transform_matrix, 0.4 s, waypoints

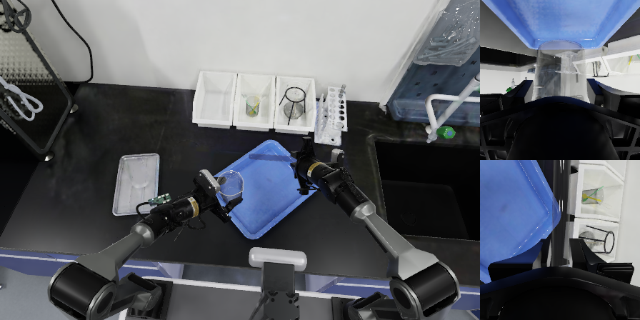R 383 -99 230, 69 30 -66, 67 7 74, 19. L 288 90 182, 60 -69 -41, 75 66 0, 69. Camera -100 42 975, 53 3 -85, 8 -100 2
right matrix: -0.270 0.673 0.689 0.383 0.950 0.069 0.305 -0.099 0.157 0.737 -0.658 0.230; gripper: 0.019
left matrix: -0.273 0.750 0.603 0.288 0.303 0.662 -0.686 0.090 -0.913 -0.005 -0.408 0.182; gripper: 0.069

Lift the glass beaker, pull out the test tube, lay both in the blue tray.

right matrix: 0.036 0.884 0.467 0.383 0.923 -0.208 0.323 -0.101 0.382 0.420 -0.823 0.158; gripper: 0.013
left matrix: -0.274 0.749 0.603 0.287 0.302 0.662 -0.686 0.090 -0.913 -0.006 -0.407 0.182; gripper: 0.065
